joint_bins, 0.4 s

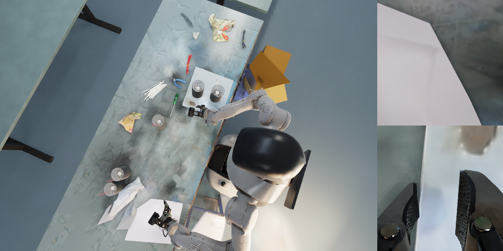R joints -73 -51 45 -102 -78 34 65, 398 -261 17, 52 -23 -82, 18 -91 37, 27. L joints 119 -43 -116 -98 39 -21 -26, 374 504 149, 75 -13 -65, -17 -98 0, 120. Camera 319 90 1424, 7 -14 -99, -92 -39 -1

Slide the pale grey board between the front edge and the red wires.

127 131 129 128 128 129 127 55 128 128 128 128 128 128 128 255
